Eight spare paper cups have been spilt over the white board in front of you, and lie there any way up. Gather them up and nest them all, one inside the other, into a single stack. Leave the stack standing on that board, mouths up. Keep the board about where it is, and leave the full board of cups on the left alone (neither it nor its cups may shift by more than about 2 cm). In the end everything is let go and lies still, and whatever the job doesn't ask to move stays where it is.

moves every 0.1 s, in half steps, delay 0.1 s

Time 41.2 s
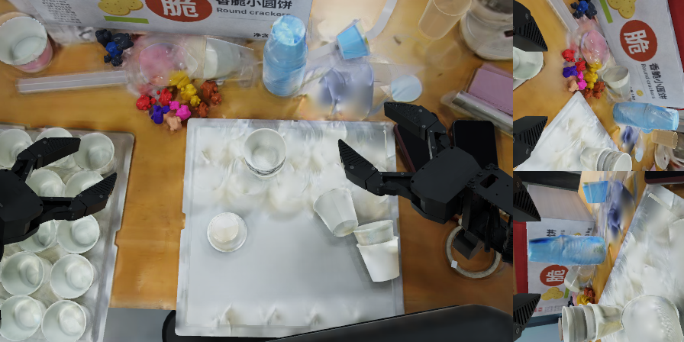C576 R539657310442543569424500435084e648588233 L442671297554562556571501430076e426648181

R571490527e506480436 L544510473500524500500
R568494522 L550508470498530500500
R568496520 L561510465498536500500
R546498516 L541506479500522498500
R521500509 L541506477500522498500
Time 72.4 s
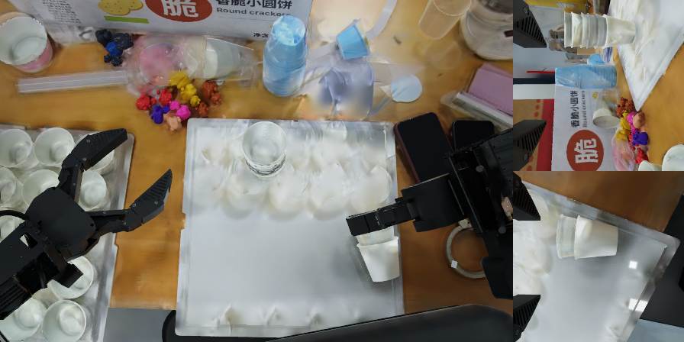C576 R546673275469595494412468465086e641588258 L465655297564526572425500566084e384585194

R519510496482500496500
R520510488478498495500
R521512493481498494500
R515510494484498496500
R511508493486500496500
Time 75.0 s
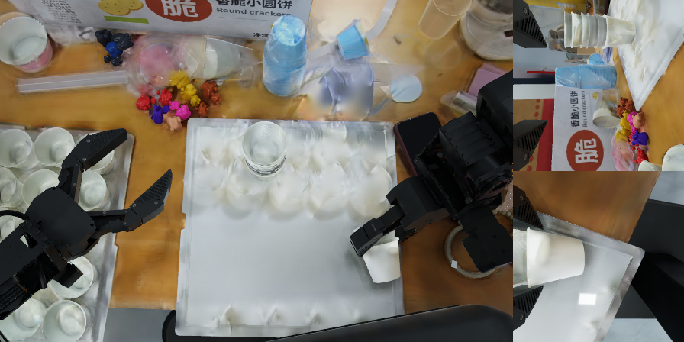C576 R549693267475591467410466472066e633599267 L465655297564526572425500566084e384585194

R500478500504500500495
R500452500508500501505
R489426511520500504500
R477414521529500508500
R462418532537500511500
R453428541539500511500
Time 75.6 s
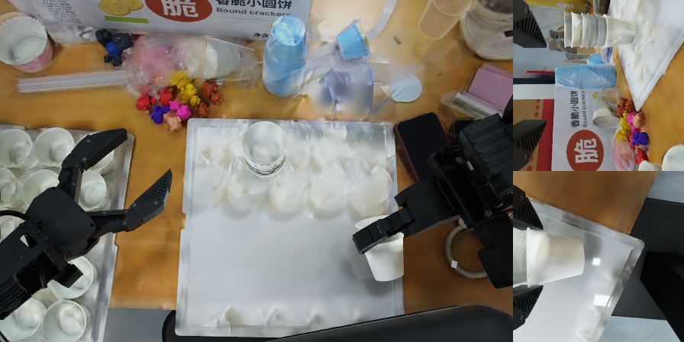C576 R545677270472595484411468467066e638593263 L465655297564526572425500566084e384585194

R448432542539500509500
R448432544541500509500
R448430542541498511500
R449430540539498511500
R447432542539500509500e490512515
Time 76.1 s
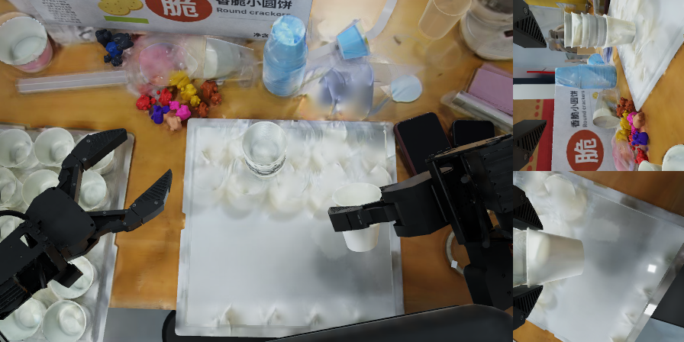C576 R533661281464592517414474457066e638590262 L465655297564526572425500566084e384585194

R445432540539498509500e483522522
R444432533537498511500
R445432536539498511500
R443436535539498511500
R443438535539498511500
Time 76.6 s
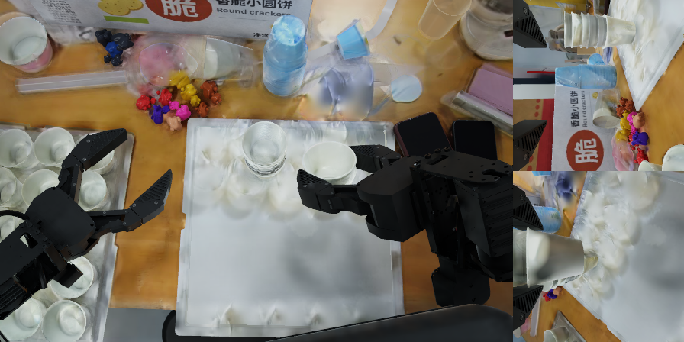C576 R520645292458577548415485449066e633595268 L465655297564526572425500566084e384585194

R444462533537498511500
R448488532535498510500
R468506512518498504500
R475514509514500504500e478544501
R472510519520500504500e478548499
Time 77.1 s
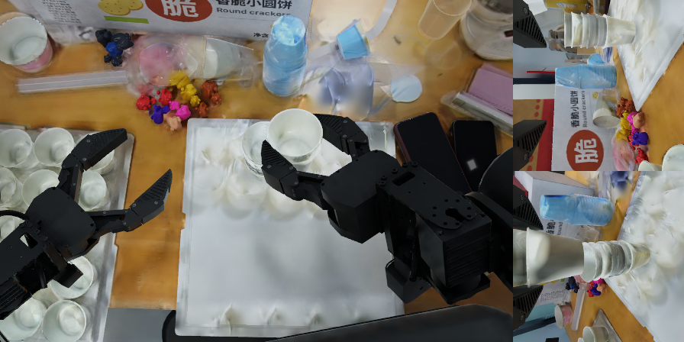C576 R509639300453558566416494446066e626604274 L465655297564526572425500566084e384585194

R474518515516500504500
R478514511514500504500
R490510503506500501500
R490510501504498500500
R489506509508500501500
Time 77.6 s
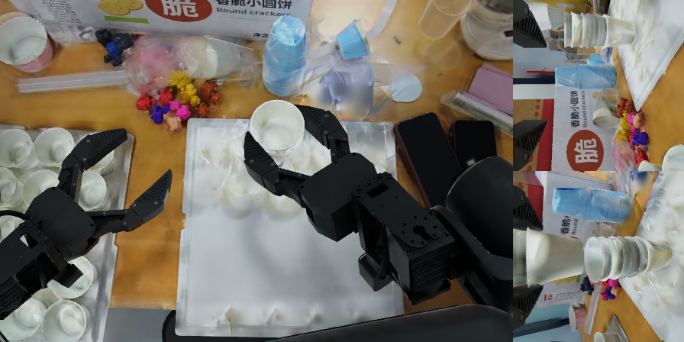C576 R504642303451549572417497445066e622611273 L465655297564526572425500566084e384585194

R489508509508500501500
R489508505508500501500
R491506505508500501500
R489508505506500501500
R491506505504500500500
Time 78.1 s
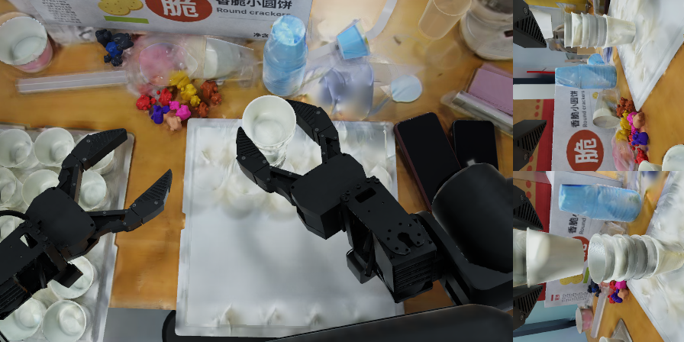C576 R502643305451543576416500445066e620614273 L465655297564526572425500566084e384585194

R496504501
hold
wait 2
R500522498
R500544498
R502562496
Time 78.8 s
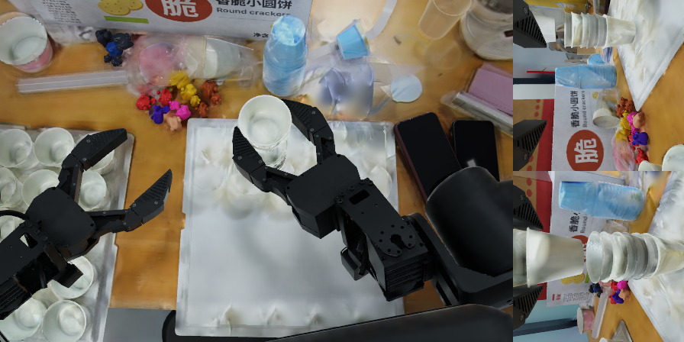C576 R501647305450542576417501445066e619616272 L465655297564526572425500566084e384585194

R504564499
R504552499
R504538499
R502518500500500500514
R500508500500500502514
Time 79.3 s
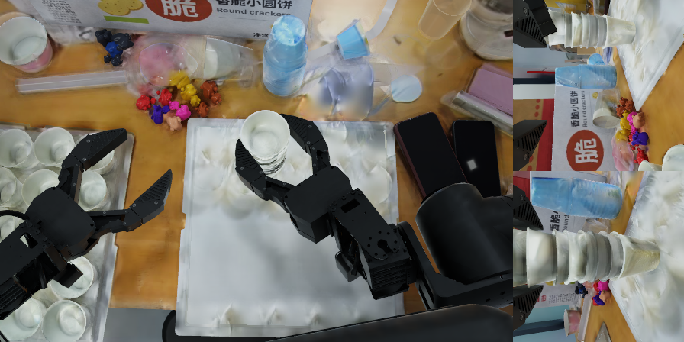C576 R501657305451542576416501445067e620619269 L465655297564526572425500566084e384585194

R500502500500500502512
R502502500500500500505
R509478493500500500506
R514454482500500500505
R525432481
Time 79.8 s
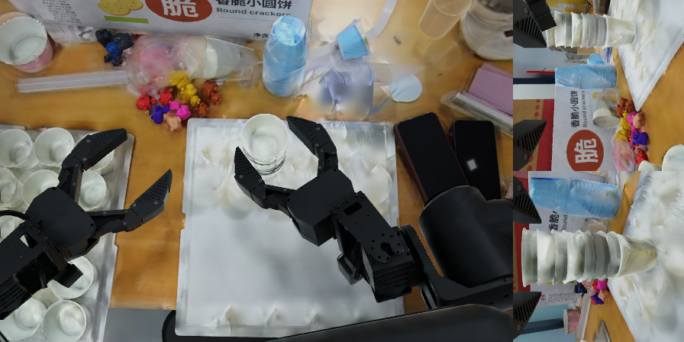C576 R503654303450543575417500445082e623617267 L465655297564526572425500566084e384585194

R532424484
R550454502
R565484516
R566504520
R566508520
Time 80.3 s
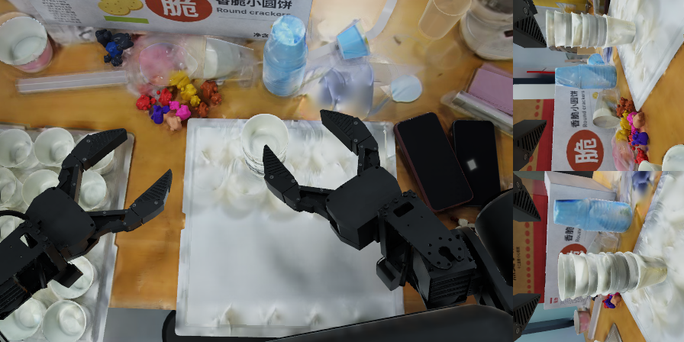C576 R515646303450542575417500444084e634605262 L465655297564526572425500566084e384585194

R568512520
R576518523
R549514514
R551514514
R558514517
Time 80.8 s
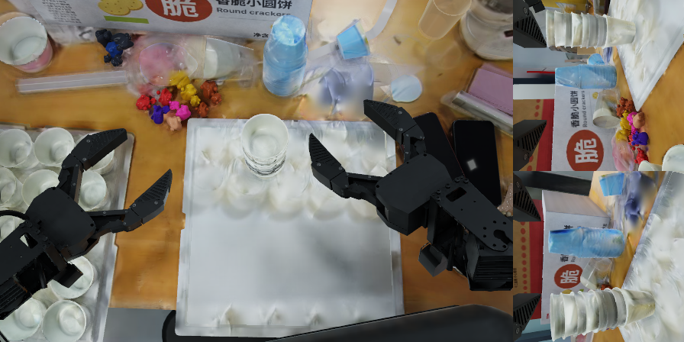C576 R528648307449542575417499444084e644590250 L465655297564526572425500566084e384585194

R578522524
R549514514
R549514514
R550512516
R562516520
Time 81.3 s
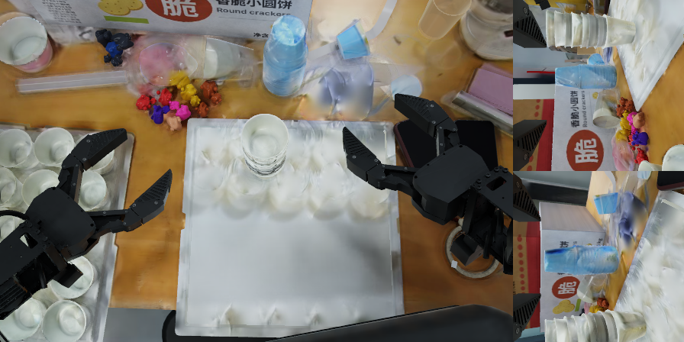C576 R541651311449542575417500444084e647579243 L465655297564526572425500566084e384585194

R551512514
R529508508e498476498
R523506507e498480504
R521506507
R525506507
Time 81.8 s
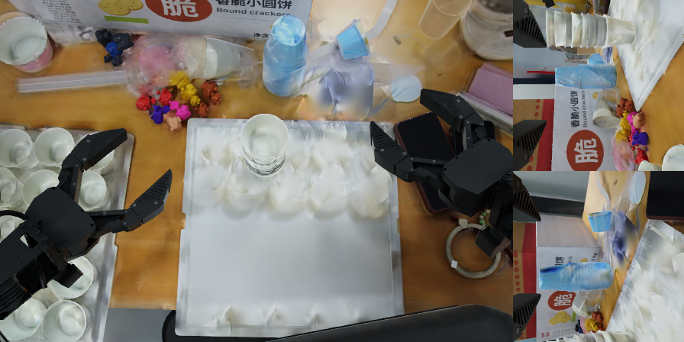C576 R550653313450542575417500445084e648573240 L465655297564526572425500566084e384585194

R519502506
R516504504
R515504506
R515504506
R515502506
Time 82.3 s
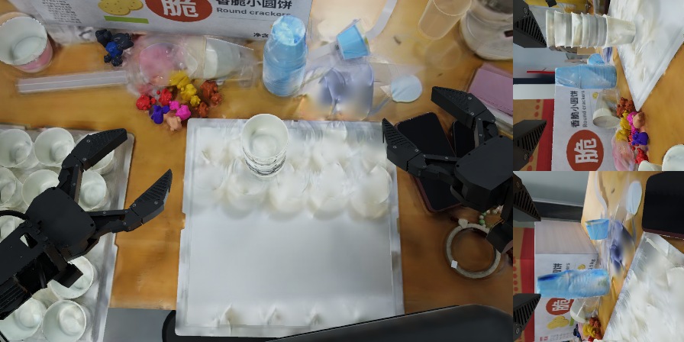C576 R553654315450542576417500445084e648571239 L465655297564526572425500566084e384585194

R512502503
R508502501
hold
hold
hold
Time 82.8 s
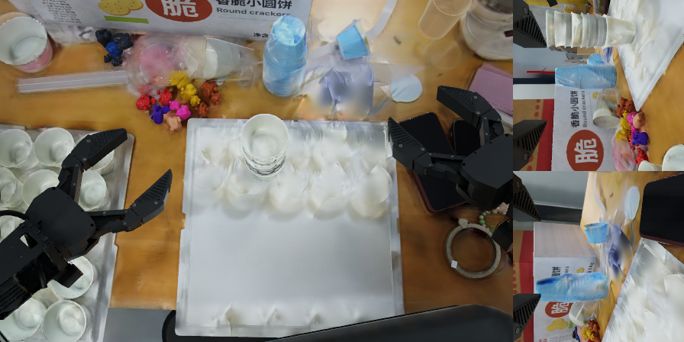C576 R555655315450542576417500445084e648570238 L465655297564526572425500566084e384585194

hold
hold
hold
hold
hold
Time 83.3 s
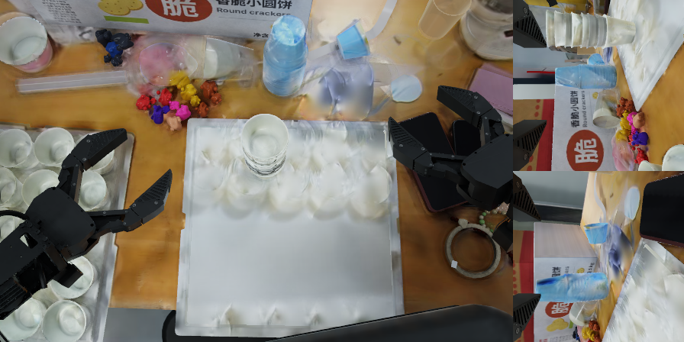C576 R555654315450542576417500445084e648570238 L465655297564526572425500566084e384585194

hold
hold
hold
hold
hold
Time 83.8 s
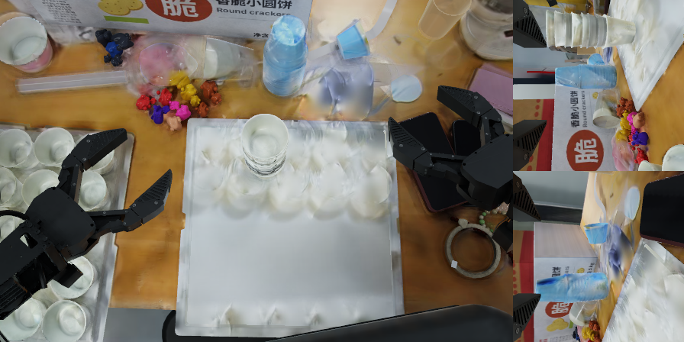C576 R555654315450542576417500445084e648570238 L465655297564526572425500566084e384585194

done
